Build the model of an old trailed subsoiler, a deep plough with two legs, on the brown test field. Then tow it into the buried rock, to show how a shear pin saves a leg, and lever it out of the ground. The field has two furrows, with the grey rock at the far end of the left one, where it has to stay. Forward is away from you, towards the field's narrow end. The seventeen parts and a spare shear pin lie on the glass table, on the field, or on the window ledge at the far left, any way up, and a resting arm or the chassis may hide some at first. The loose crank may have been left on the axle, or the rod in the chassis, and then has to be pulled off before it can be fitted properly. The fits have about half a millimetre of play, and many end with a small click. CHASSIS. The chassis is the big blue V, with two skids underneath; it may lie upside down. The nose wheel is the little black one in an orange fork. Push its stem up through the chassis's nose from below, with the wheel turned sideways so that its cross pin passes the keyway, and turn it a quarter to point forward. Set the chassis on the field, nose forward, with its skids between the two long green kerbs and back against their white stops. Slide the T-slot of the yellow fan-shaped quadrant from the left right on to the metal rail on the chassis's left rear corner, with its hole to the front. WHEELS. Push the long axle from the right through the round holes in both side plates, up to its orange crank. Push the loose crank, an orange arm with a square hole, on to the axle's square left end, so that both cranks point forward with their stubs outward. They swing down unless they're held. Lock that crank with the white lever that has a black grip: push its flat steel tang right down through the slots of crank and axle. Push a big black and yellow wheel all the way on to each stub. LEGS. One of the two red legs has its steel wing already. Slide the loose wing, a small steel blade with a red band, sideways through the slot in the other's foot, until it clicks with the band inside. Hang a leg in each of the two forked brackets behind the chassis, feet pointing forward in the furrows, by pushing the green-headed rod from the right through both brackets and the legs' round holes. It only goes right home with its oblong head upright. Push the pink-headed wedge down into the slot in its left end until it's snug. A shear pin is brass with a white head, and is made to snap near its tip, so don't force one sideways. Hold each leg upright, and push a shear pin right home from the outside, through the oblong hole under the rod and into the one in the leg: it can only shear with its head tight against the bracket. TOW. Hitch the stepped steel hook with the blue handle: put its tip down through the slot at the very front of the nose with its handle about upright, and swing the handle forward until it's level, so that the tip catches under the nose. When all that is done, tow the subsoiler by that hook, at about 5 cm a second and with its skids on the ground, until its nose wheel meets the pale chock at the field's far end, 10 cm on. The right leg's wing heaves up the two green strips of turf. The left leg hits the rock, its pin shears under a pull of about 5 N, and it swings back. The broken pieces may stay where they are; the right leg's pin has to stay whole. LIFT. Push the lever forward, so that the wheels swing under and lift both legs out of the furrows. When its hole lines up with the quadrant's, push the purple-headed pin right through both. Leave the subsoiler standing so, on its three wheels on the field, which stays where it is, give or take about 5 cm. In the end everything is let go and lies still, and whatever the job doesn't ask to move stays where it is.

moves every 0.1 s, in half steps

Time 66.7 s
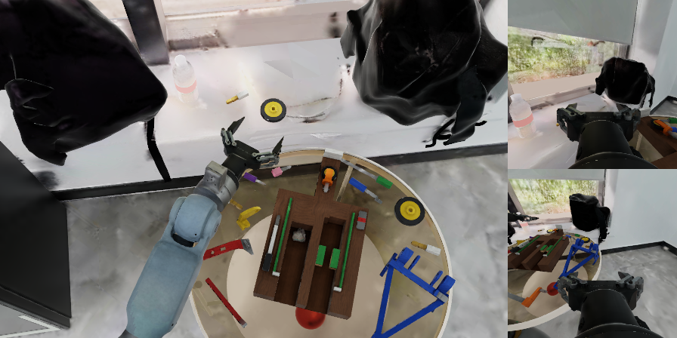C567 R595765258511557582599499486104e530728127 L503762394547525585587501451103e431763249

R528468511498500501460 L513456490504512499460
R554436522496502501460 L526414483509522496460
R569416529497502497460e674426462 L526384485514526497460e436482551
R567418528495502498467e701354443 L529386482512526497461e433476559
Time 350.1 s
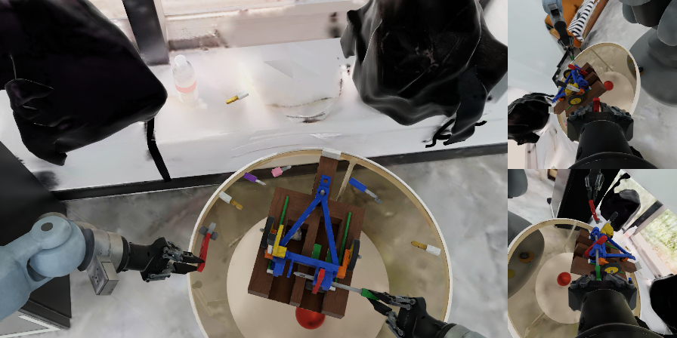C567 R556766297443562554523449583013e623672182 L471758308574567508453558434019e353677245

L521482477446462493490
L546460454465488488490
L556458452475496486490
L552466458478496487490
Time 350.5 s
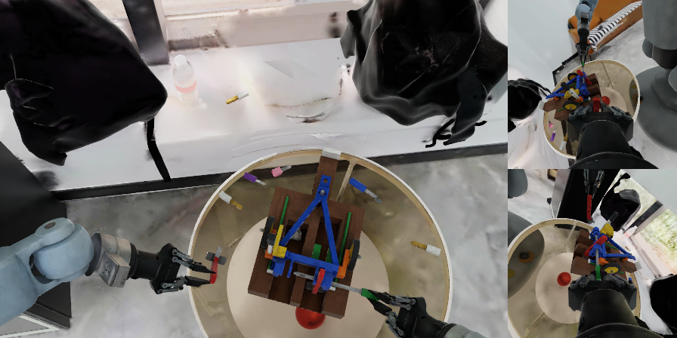C567 R556766297443562554523449583013e623672182 L479752300578562499467540414019e353676247

L546472465481496490490
L551482465484496493490
L560490461486498492490
L562492456484500493490
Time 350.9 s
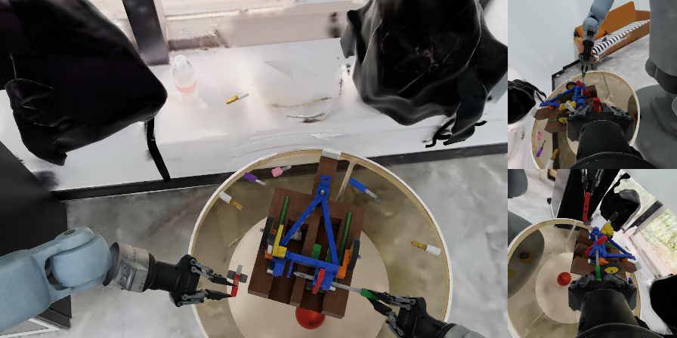C567 R556766297443562554523449583013e623672182 L490749293582557494472531409019e354676254

L561498459485498495490
L560502461487498494490
L554502462490500495490
L537502475493502498490
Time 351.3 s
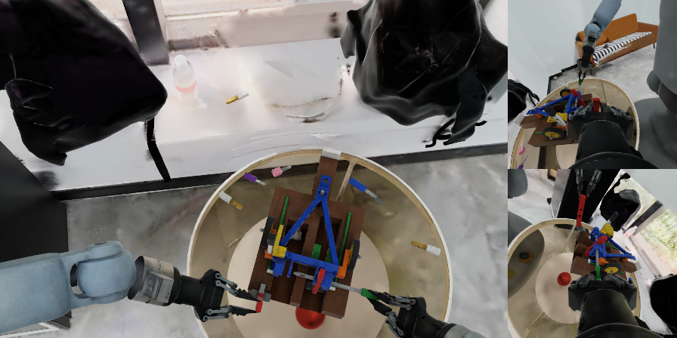C567 R556766297443562554523449583013e623672182 L501749286584554491474524406019e357677265

L524514484495502498490
L516524496
L510528498497498499490
L509522501
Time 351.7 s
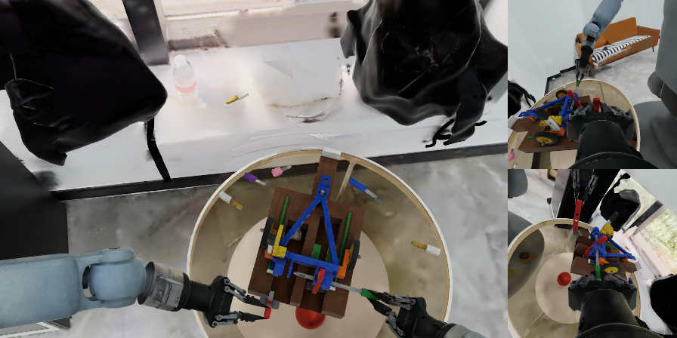C567 R556766297443562554523449583013e623672182 L505753284585552489475522406019e360677272

L506520500
L507514502
L507514502498500501490
L507514502
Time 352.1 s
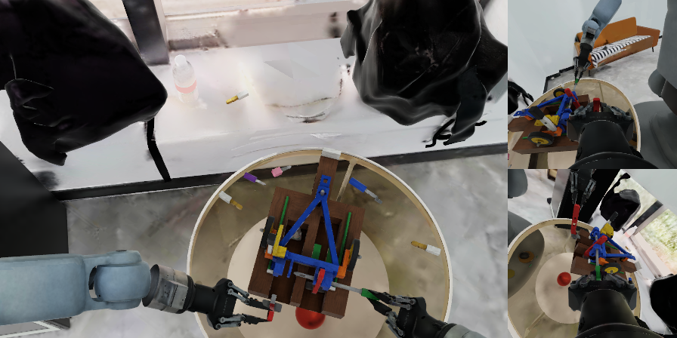C567 R556766297443562554523449583013e623672182 L506756283584552489474521406019e362678276

L507514502
L504508500
L501504502
L500502504
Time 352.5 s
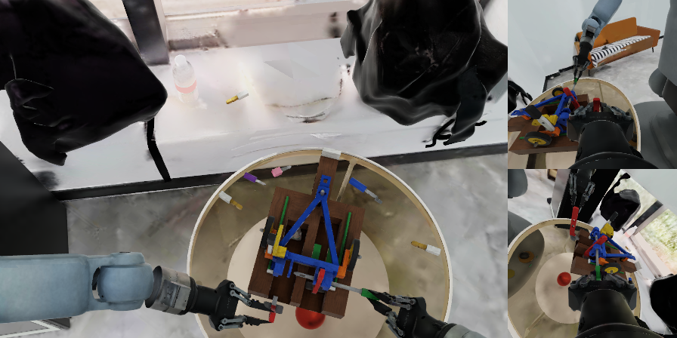C567 R556766297443562554523449583013e623672182 L507758283584552489475521406019e363678278

L500500504
L500500504
L501500504
L501500504
L500500504
L500500504
L500500504
L500500504
L500500504
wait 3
L506500500498502494490
L510500498498504490490
L504506499
L500506500
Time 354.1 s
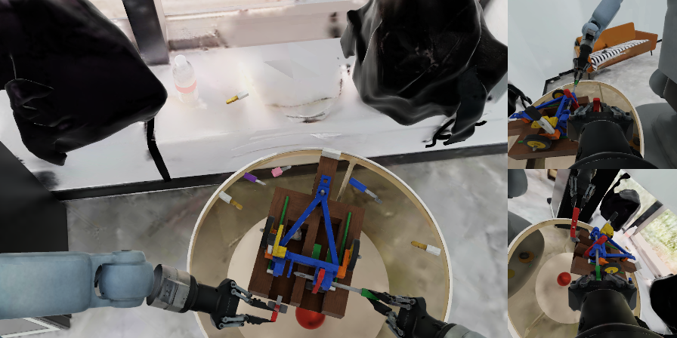C567 R556766297443562554523449583013e623672182 L508757283586549487474521406019e364679279

hold
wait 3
L501502504
L502502510498498501490
L503500512
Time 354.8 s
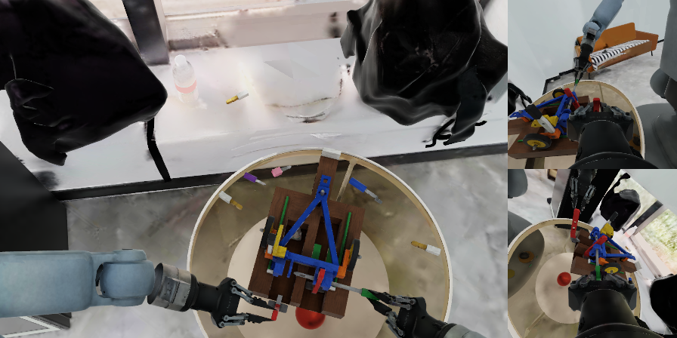C567 R556766297443562554523449583013e623672182 L508758284586549487475521406019e364679280

L504498511
L504498511
L502500510
L502500510
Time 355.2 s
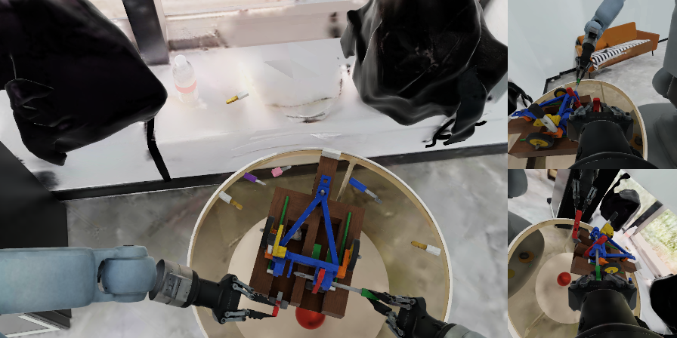C567 R556766297443562554523449583013e623672182 L509758286586549487475520405019e365679281

L504498509
L505496513
L504498516
L503498514
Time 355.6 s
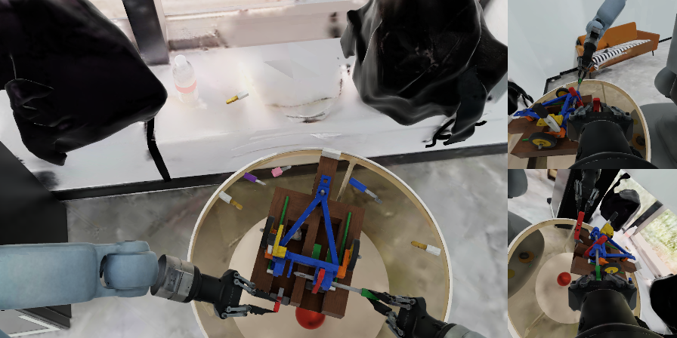C567 R556766297443562554523449583013e623672182 L509758288586549487475520405019e365679282

L503498514
L505498513
L505498513
L505498513
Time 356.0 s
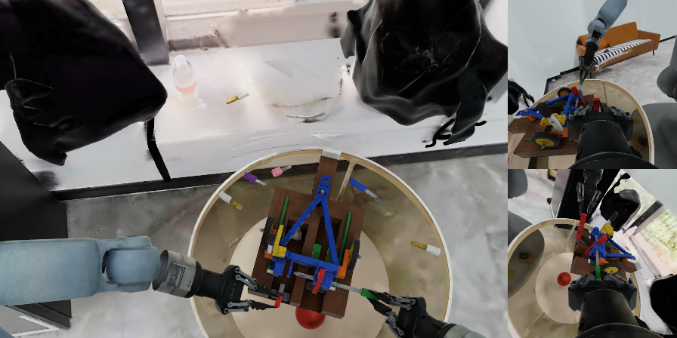C567 R556766297443562554523449583013e623672182 L510758291586549487475520405019e366679284

L504498516
L503498514
L503498514
L506496515
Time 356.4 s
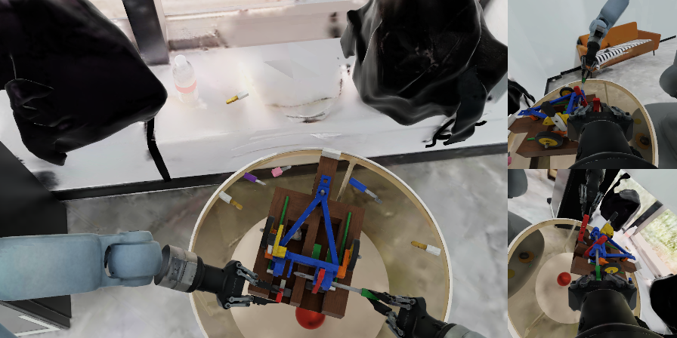C567 R556766297443562554523449583013e623672182 L511758293586549487475520405019e367679285

L505496513
L503498514
L503498514
L503498514
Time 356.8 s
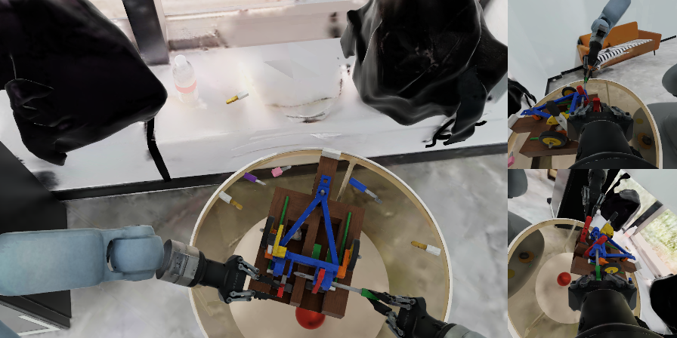C567 R556766297443562554523449583013e623672182 L511758295586549487475520405019e368679286

L505498513
L506498515
L505496513
L503498514
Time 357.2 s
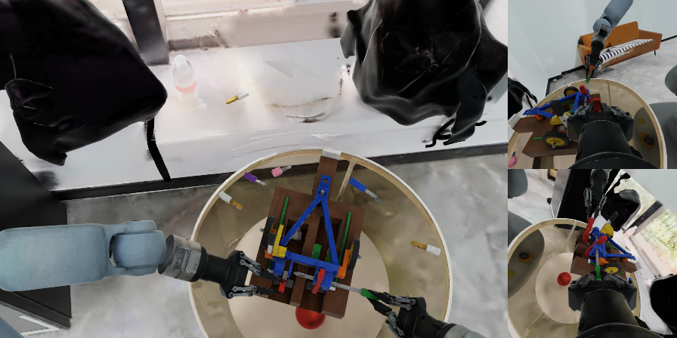C567 R556766297443562554523449583013e623672182 L512758298586549487475520405019e369679288

L504498516
L503498514
L504496509
L502496506
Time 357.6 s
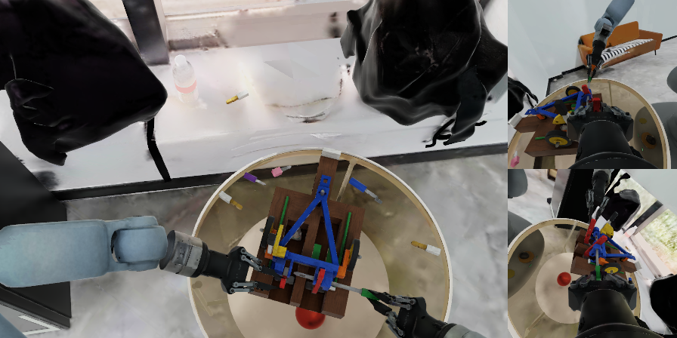C567 R556766297443562554523449583013e623672182 L513758300586549487475520405019e370679289

L501498504
hold
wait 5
L501496502
L503494501
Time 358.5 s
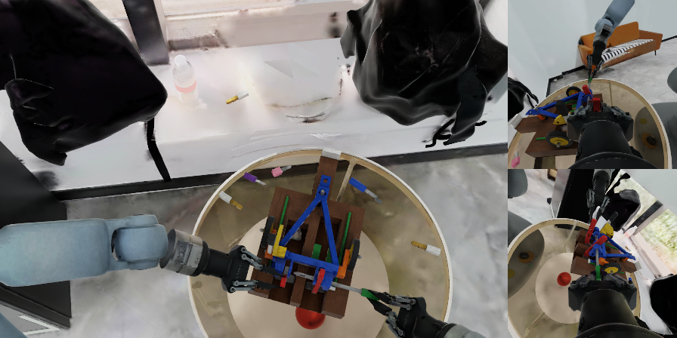C567 R556766297443562554523449583013e623672182 L513758300586549487475520405019e370679289

L501496504
L502500506
L503500507
L502500510
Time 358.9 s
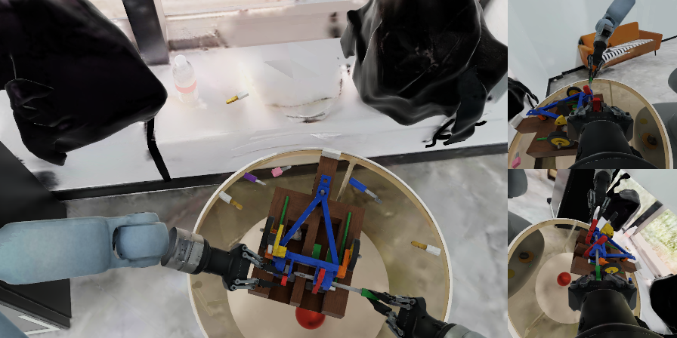C567 R556766297443562554523449583013e623672182 L513758301586549487474520405019e370679289

L503500512
L503498512
L503498514
L503498514
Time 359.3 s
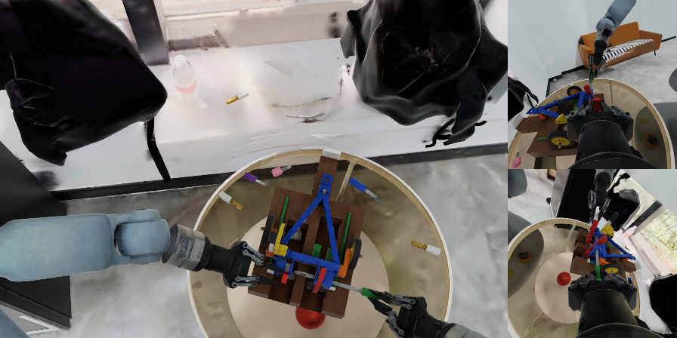C567 R556766297443562554523448583013e623672182 L514758302586549487474520405019e371679290

L505498517
L500500500500500500490
L500500500
hold
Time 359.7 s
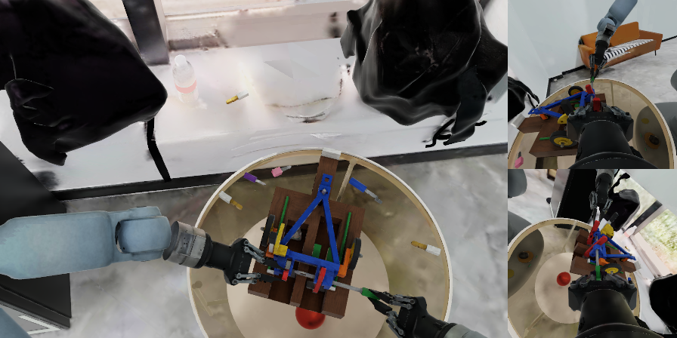C567 R556766297443562554523448583013e623672182 L514758304586549487474520405019e371679291

hold
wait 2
L501498504501500497490
L503496507
L504498509
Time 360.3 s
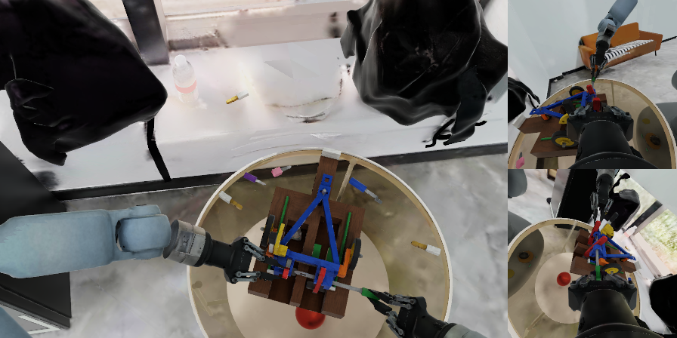C567 R556766297443562554523448583013e623672182 L514758305587548487474520406019e372680291

L504500511
L504498509
L503498507
L504498509
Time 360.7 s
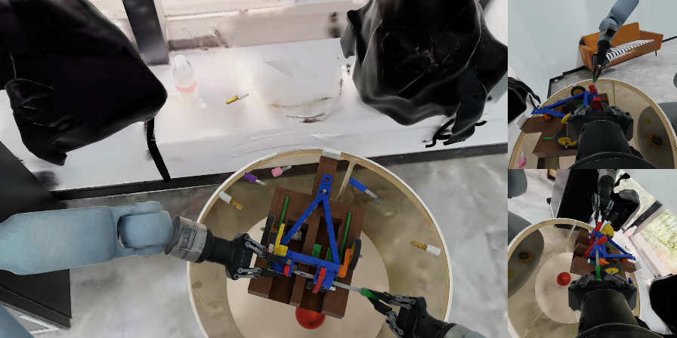C567 R556766297443562554523448583013e623672182 L515758306587548487474520406019e372680292

L502498506
hold
hold
hold
R496500501 L500498500502500499506
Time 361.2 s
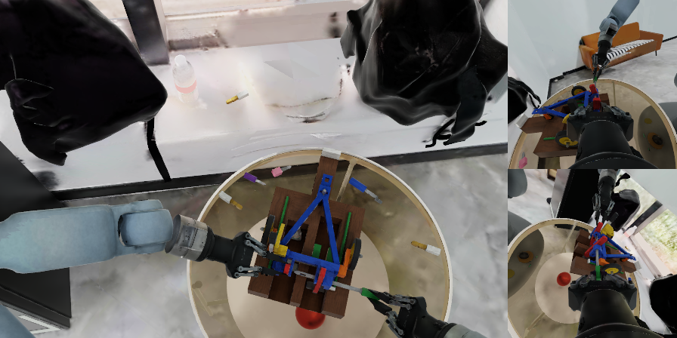C567 R556766297443562554523448583013e623672182 L515758307587548487474520406019e373680292

R493500505
R491500506
R491502506
R493500503
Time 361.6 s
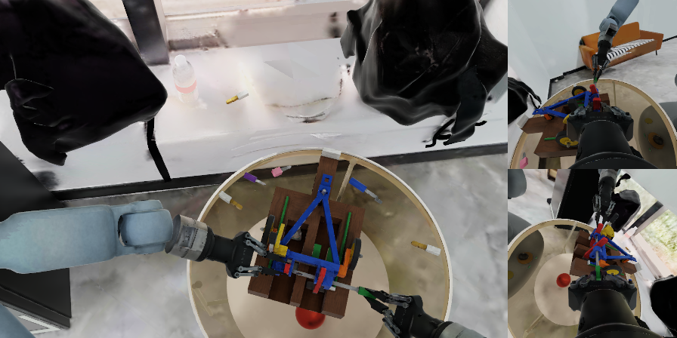C567 R554766297443562554523448583013e624672184 L515757307587548487474521406019e372680292

R493500503
R493500503
R491500504
R491500504
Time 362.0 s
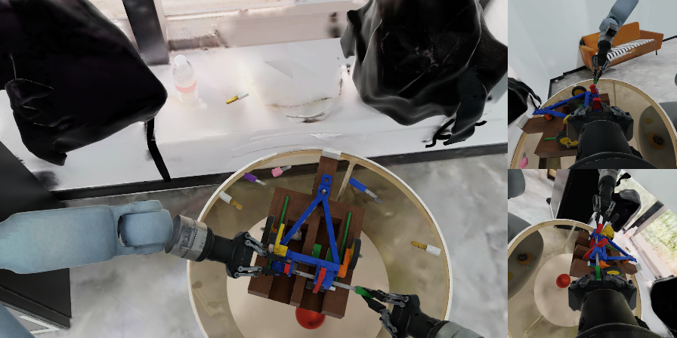C567 R553766298443562554523449583013e624672185 L515757307587548487474521406019e372680292

R491500504
R491498504
R489498504
R489498504
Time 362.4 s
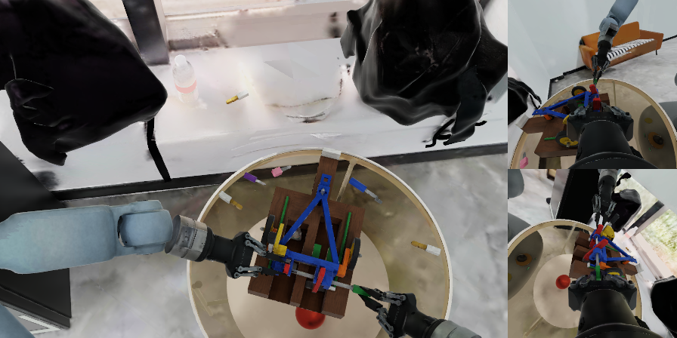C567 R551766298443562554523449583013e624672186 L515758307587548487474521406019e372680292

R488498503
R488498503
R488498503
R489498504
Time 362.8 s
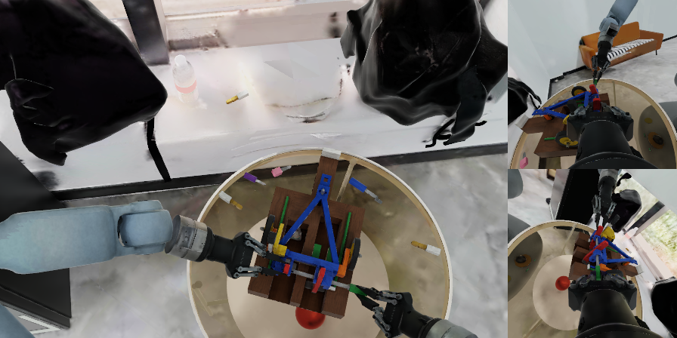C567 R549766299443562554523449583013e624671187 L515758307587548487474521406019e372680292

R489498504
R488500503
R486500503
R486498503
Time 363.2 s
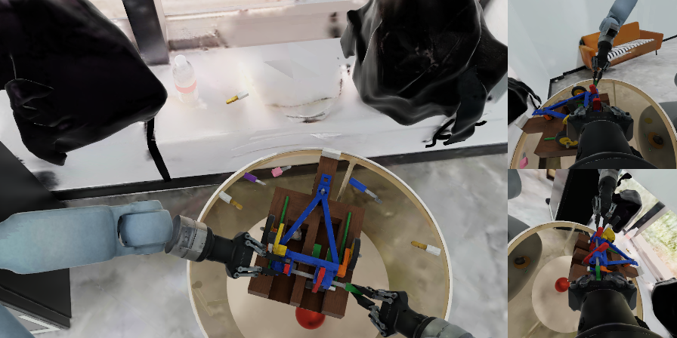C567 R547766299443562554523449583013e624671189 L515758307587548487474521406019e372680292

R486498503
R487498505
R484498504
R484498504
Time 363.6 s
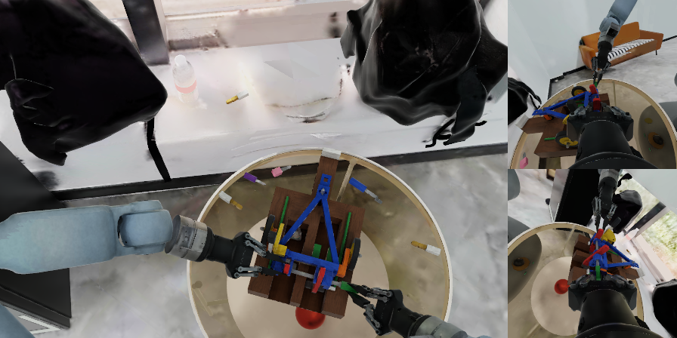C567 R545766300443562554523449583013e624671191 L515757307587548487474521406019e372680292

R486500503
R491500504
R494500502
hold
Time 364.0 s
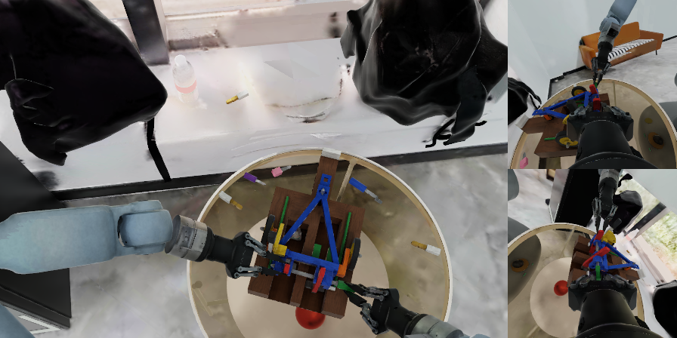C567 R543766301443562554523448583013e625671192 L515757307587548487474521406019e372680292

hold
hold
L500500500500500500514
L500500500500500500514
L498504501500500500511
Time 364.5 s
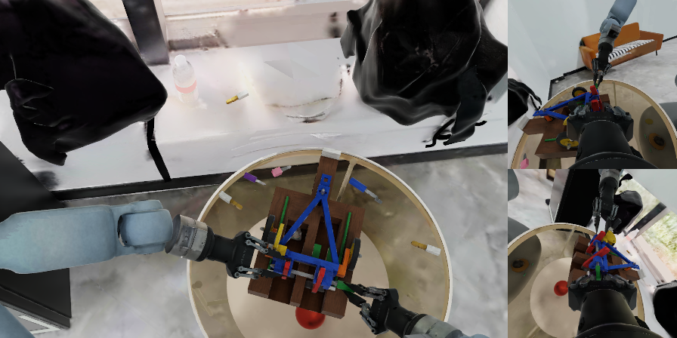C567 R543766301443562554523449583013e625671193 L515757307587547487474522406031e372680292

L498506501
L498506501
L498506501
L498506501
L497506499
L497506499
L498506501
L498506501
L497506499
L497506499
L498506501
L498506501
L497506499
L497506499
L498506501
L498506501
L497508499
L497508499
L497506499
L497506499
L498506501
L498506501
L497506499
L497506499
L498506501
L496506501
L497506499
L498506501
L498506501
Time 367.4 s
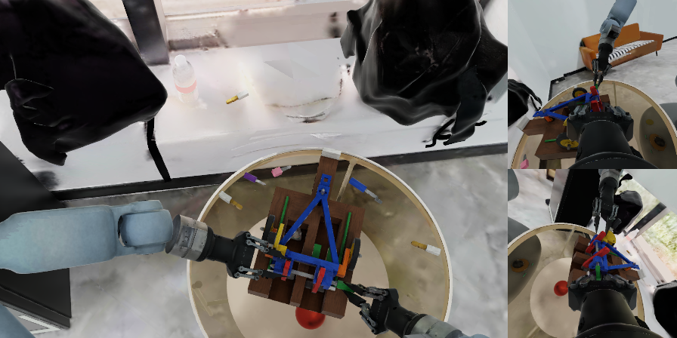C567 R543766301443562554523449583013e625671193 L515756307587547487475522406032e372680292

R500498500489500504500 L497506499
R497498499475500508500 L496506500
R501498502469498508500 L496506501
R503500503466498507500 L498506501
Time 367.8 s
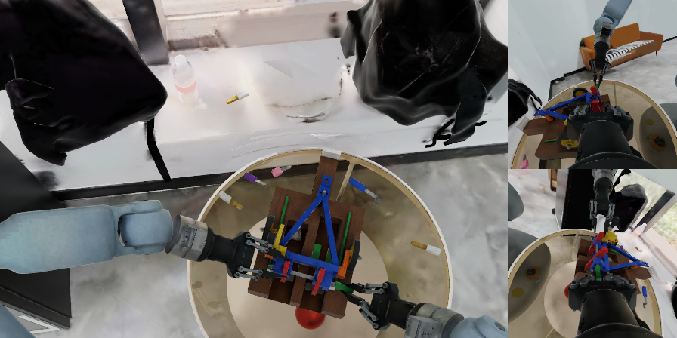C567 R542766300439567542525467591013e624669199 L515756307587547487474522406032e372680292

R506500504466498507500 L498506501
R506500504466500507500 L496506501
R508502505471500507500 L496506500
R508502505472500506500 L498506501
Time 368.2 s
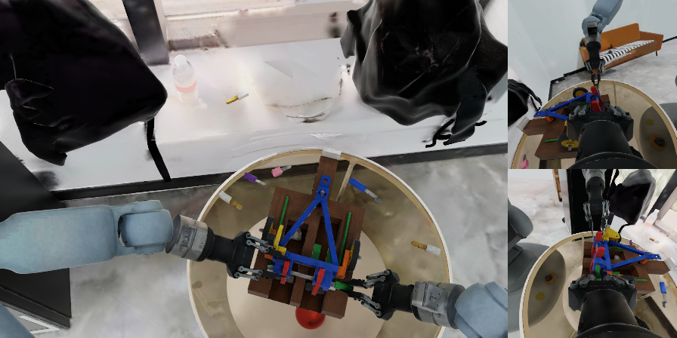C567 R542766300434571524526491596013e623666209 L515756307587547487474522406032e372680292

R508502503478500504500 L498506501
R508500503484500502500 L496506501
R507502502492500501500 L497506499
R506502504 L498506501
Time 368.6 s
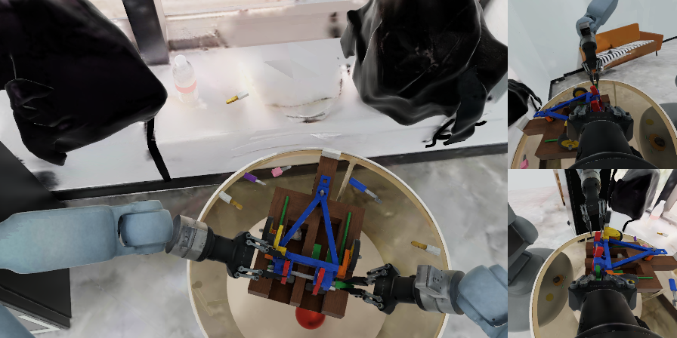C567 R542766300432571517526501597013e623665214 L515756307587547487474522406032e372680292

R504502500 L496506501
R504502500 L496506500
R504502500 L498506501
R504502500 L498506501
R504502500 L496506501
R504502500 L496506500
R504502500 L498506501
L498506501
L496506501
L497506499
L498506501
L496506501
L496506501
L498506501
L498506501
L496506501
L496506500
L498506501
L498506501
L496506501
L496506501
L498506501
L498506501
R496500501 L496506501
R494500502 L496506501
R492500501 L498506501
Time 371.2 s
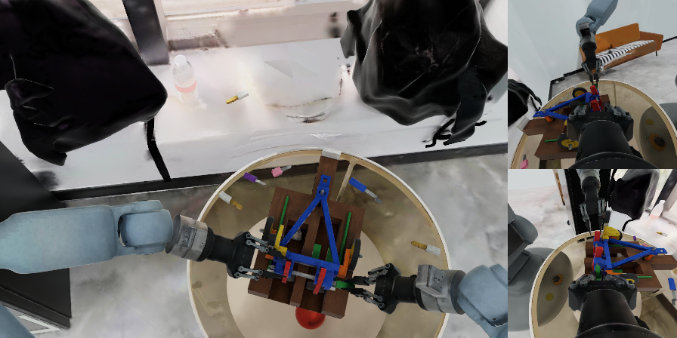C567 R542766300432572517526501597013e623666214 L515756307587547487474522406032e372680292

R488500503 L498506501
R486498503 L496506501
R486496503 L496506501
R486496501 L498506501
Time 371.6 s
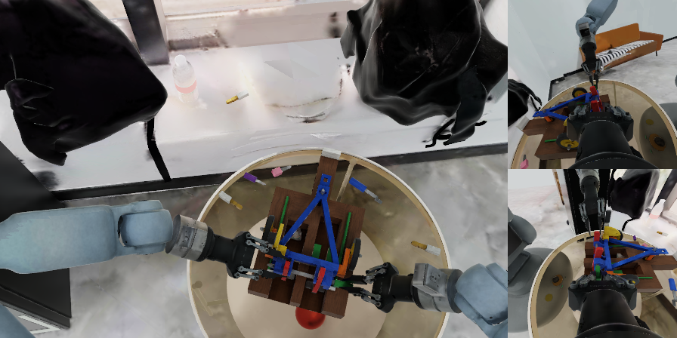C567 R541766301433572517526501596013e622666215 L515756307587547487474522406032e372680292

R484498502 L498506501
R484498502 L496506501
R484496502 L496506500
R486496501 L498506501
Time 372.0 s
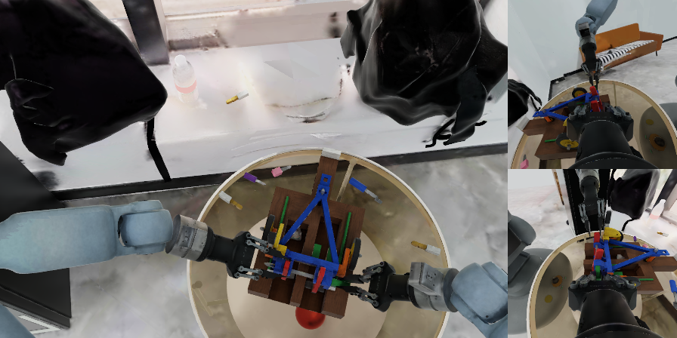C567 R540766301433572517526501596013e622666216 L515756307587547487474522406032e372680292

R486496501 L498506501
R500500500500500500500 L496506500
L496506500
L498506501
L498506501
L496506501
R497500499500500500514 L496506500
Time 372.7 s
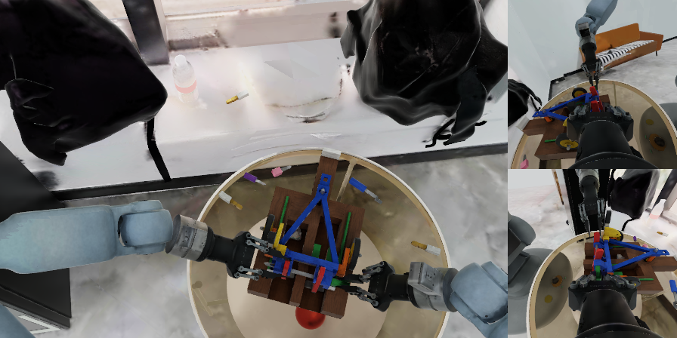C567 R540766301433572518527501596014e622666216 L515756307587547487474522406032e372680292

R497500499500500500514 L498506501
R498500501500500500510 L498506501
L496506501
L496506500
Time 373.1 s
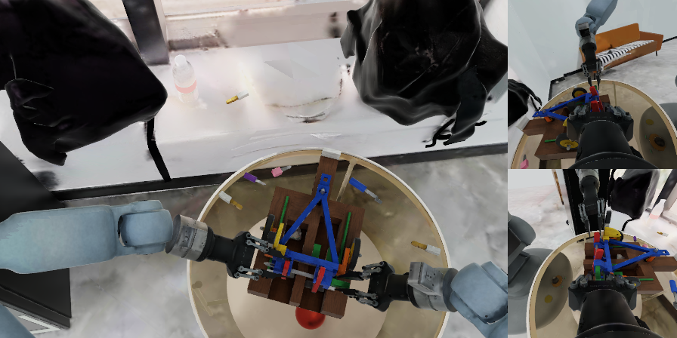C567 R540766301433572518527501596025e622665215 L515756307587547487474522406032e372679291

L498506501
L498506501
L496506500
L496506500
L498506501
L498506501
L496506501
L496506500
L498506501
L498506501
L496506500
L496506500
L498506501
L498506501
L496506501
L496506500
L498506501
L498506501
L496506501
L496506500
L498506501
L498506501
L496506501
L496506500
L498506501
L498506501
L496506500
R517462495501500502511 L461484511500500504500
R537426490501500502511 L424460521
R512424504505502507508 L424466542502500506500
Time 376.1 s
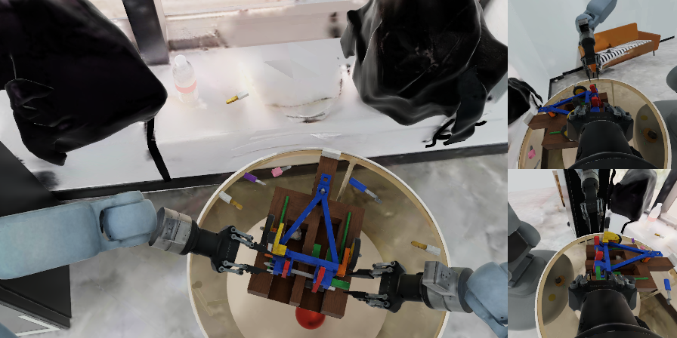C567 R543758300432571518527502596035e623663211 L506752309586549486473520406032e367678285

R473438513504500511500 L436488546503504507500
R458448508503498512500 L439498554504504509500
R477468507505498507500 L461502539502500506500
R466486511504500511500 L463504538502500506500
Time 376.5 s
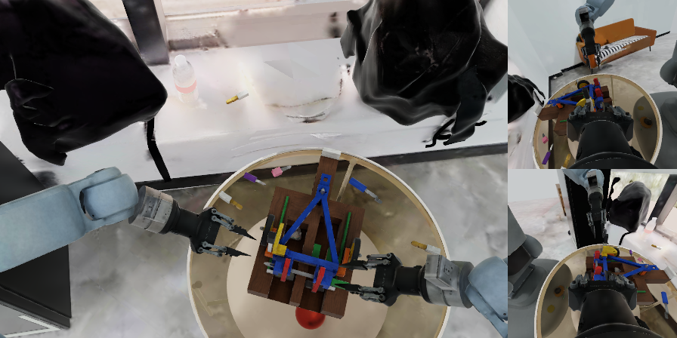C567 R537749302426565520527501596036e623663210 L497751316583553484469520407032e365677281

R446492517505500517500 L450508541502504510500
R435494515505498519500 L440508560503502512500
R462498508504500511500 L462506541503500507500
R471520507501500508500 L467512541502502510500
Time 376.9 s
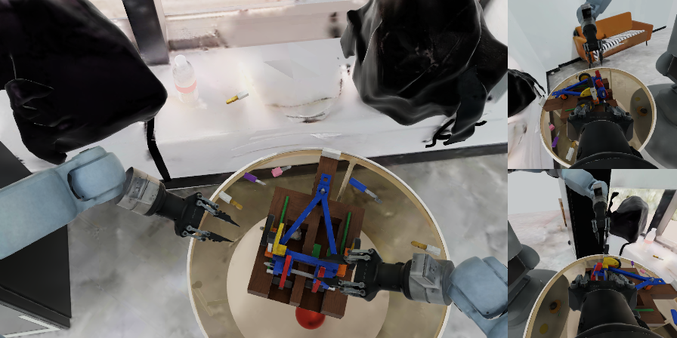C567 R526748305420556521526500597036e622666215 L488752323579558482465519408032e365677281

R462536513503500512500 L458520546501506514500
R454548509503500514500 L452522564505504517500
R476530505501502508500 L468516540504502511500
R494512500 L476520542503504512500
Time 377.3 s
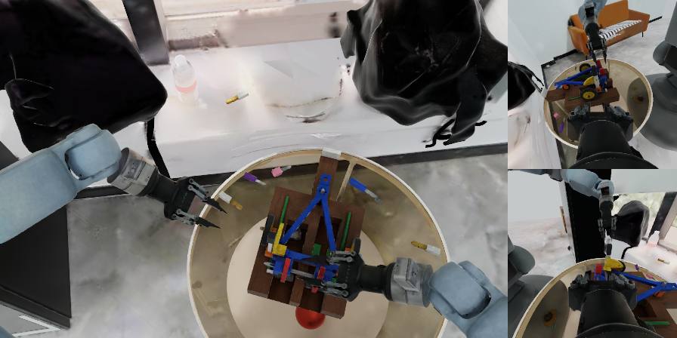C567 R519755306416550522526501596036e621671221 L481755332573566480459517410032e367676285

R503500503 L468530549500506517500
R503500503 L463534564504506520500e529512540
L474524542503502514500e517514521
L476522542501502513500
